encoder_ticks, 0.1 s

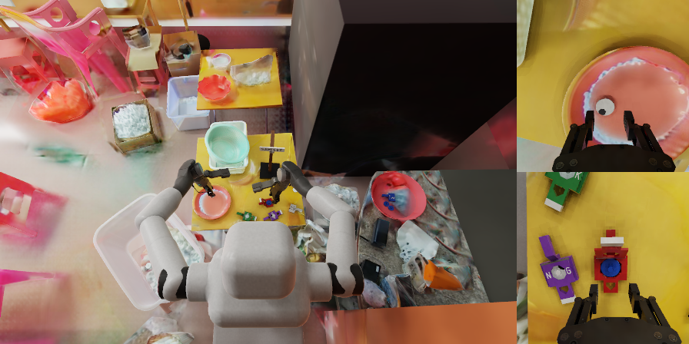R joints 57 15 -86 -49 0 18 59, 457 -80 58, -5 22 -97, 98 18 -1, 38. L joints -59 32 88 -49 -21 27 -51, 501 235 63, 6 -17 -98, -95 -32 0, 36. Camera -83 4 1414, 46 -1 -89, -2 -100 0
2699,2217,1072,1487,2052,2249,2722,38,1373,2408,3055,1495,1811,2356,1468,36

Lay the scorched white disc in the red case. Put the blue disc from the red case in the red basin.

2699,2217,1072,1487,2052,2249,2722,38,1376,2406,3054,1504,1811,2354,1471,37
